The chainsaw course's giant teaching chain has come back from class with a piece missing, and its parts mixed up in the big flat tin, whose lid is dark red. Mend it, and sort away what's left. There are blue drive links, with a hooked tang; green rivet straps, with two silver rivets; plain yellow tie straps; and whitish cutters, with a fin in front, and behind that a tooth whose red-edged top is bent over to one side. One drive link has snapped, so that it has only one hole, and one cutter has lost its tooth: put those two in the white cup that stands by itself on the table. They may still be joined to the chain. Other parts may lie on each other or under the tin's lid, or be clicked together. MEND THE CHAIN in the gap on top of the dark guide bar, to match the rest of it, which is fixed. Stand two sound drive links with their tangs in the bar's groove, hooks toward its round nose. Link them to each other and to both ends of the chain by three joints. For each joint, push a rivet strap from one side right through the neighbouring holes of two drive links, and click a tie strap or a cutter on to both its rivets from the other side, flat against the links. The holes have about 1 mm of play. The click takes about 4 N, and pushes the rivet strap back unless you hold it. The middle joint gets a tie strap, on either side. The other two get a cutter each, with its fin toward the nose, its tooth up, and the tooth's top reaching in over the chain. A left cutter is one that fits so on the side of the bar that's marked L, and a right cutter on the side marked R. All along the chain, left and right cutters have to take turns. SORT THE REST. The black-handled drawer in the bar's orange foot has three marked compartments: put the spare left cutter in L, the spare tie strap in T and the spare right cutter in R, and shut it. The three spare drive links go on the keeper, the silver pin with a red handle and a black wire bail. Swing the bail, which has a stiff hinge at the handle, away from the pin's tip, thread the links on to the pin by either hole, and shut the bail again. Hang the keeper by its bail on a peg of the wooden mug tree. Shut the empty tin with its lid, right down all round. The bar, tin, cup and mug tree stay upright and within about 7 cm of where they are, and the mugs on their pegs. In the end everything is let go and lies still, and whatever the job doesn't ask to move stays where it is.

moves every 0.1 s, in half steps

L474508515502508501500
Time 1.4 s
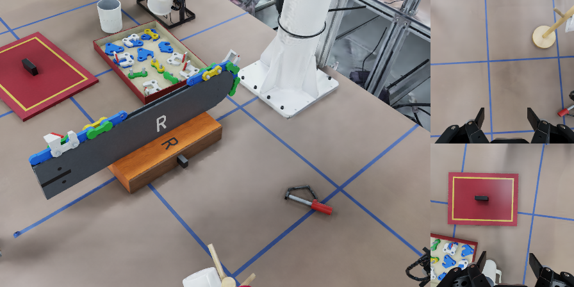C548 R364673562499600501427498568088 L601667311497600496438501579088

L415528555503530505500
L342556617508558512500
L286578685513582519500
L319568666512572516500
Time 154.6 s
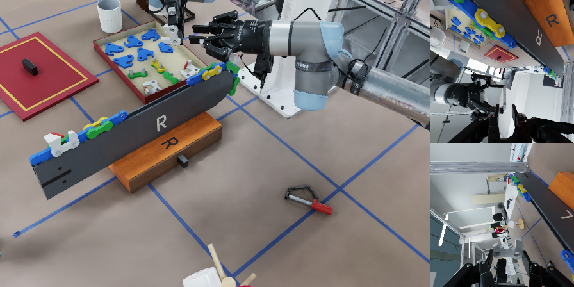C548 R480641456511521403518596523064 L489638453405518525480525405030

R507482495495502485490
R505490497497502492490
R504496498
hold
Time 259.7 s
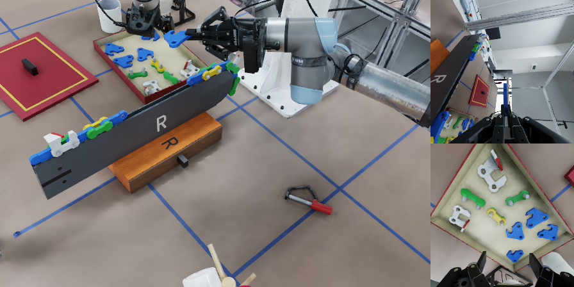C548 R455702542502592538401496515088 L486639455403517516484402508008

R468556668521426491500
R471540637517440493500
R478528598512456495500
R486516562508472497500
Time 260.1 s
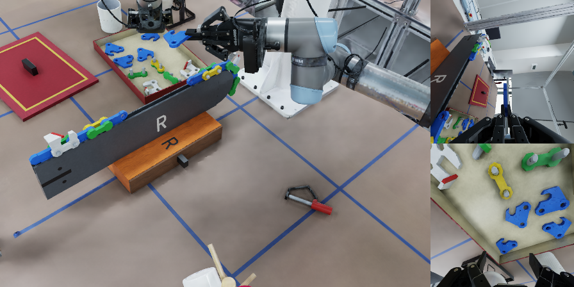C548 R450709562492589545401499484088 L486639455403517516484402508008

R494510534504482498500
R498506517501490498500
R502504507
R502502501
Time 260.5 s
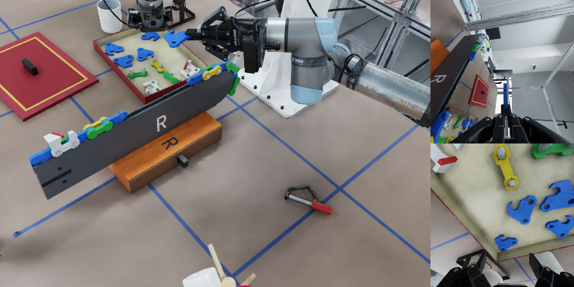C548 R450710565490588546402500479088 L486639455403517516484402508008

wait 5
L497502500
L490508502494500498492
L479518506488500492492
L465530507478500486492
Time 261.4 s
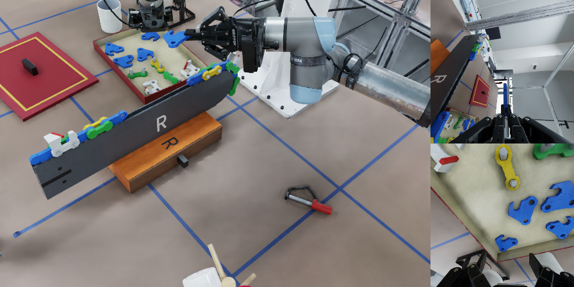C548 R450710565490588546402500478088 L485640455403519516483402510008

L451542508469500481492
L440554508461502474492
L431564506455502469492
L425572504449502464492
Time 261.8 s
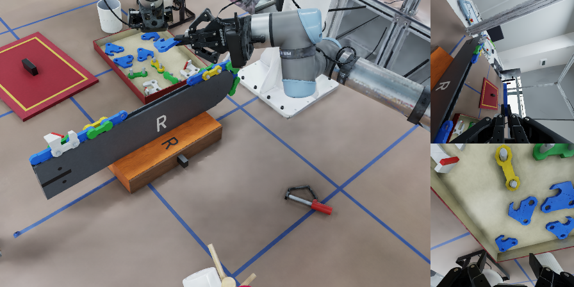C548 R450710565490588546402500478088 L478646456406530513473407525008

L423578497443504459492
L424582490440504453492
L428582479438504449492
L434578472438506446492
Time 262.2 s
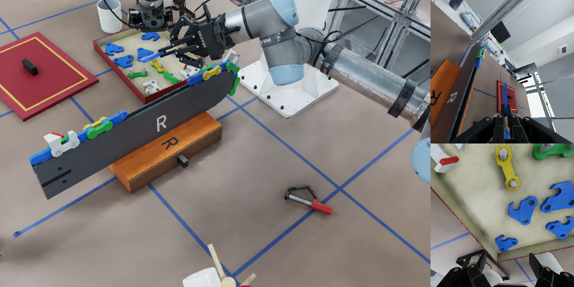C548 R450710565490588546402500478088 L469655456413550504458422546008

L442574463441506443492
L453566456442506442492
L465558449446506440492
L478548443449506440492
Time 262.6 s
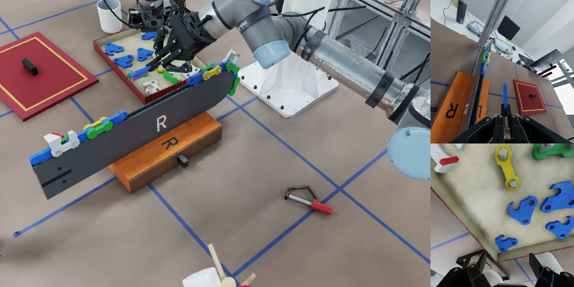C548 R450710565490588546402500478088 L463664451428569492443448564008

L489536443452506440492
L499526441456504441492
L507516443461504445492
L513508445467502450492
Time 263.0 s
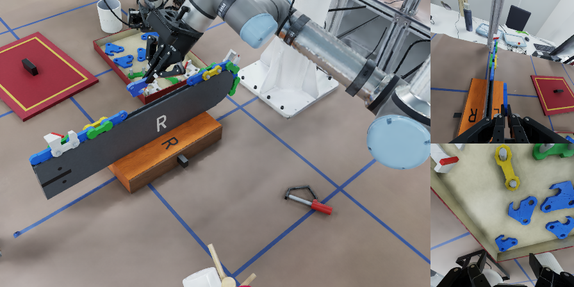C548 R450710565490588546402500478088 L462668445446582479435476572008

L518500449473502455492
L518496458478502462492
L517494465482500469492
L514494475488500477492
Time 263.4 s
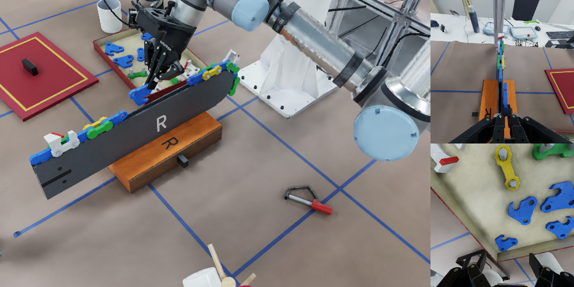C548 R450710565490588546402500478088 L464668440460587471434494574008

L509496484492500485492
L505496488495500490492
L501498493
L500498494
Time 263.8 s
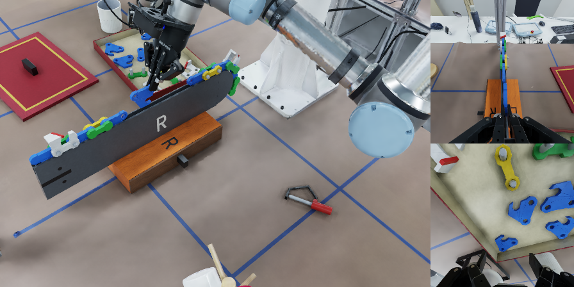C548 R450710565490588546402500478088 L465668438465588469433500575008

L498498496
hold
hold
hold
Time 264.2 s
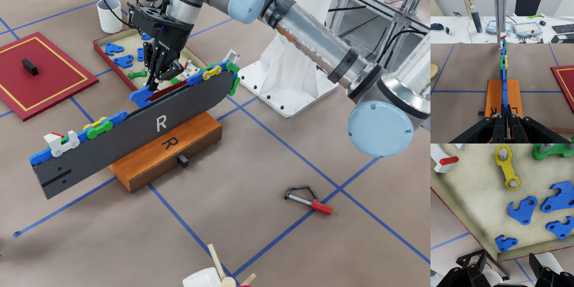C548 R450710565490588546402500478088 L465667438465588468433500575008

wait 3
L502502501
L502504501
L502506501
L502508501
L503508500
L503510500
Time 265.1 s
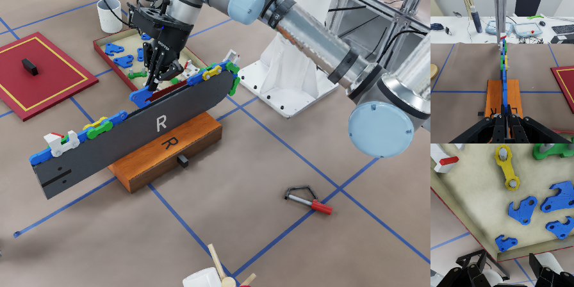C548 R450710565490588546402500478088 L465668438465588468433500575008

L503512500
L502512501
L502512501
L502510501
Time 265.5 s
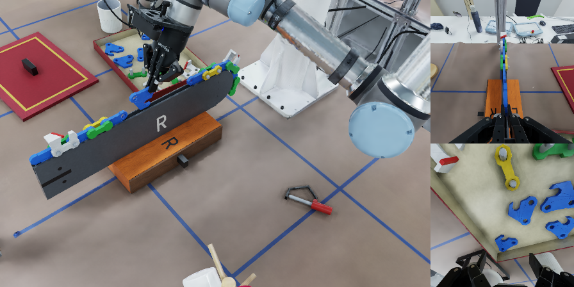C548 R450710565490588546402500478088 L465668437465588468433500575008

L502510501
L503510500
L503510500
L504510501
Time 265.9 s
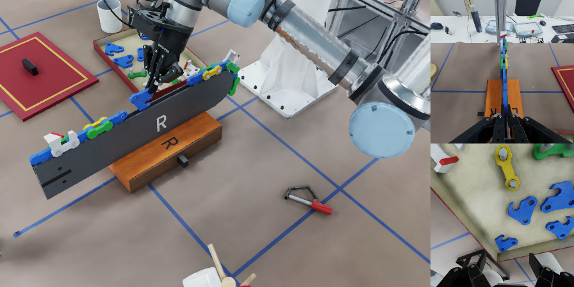C548 R450710565490588546402500478088 L465669437465588468433500575008

L503510503
L503512503
L502512501
L502512501
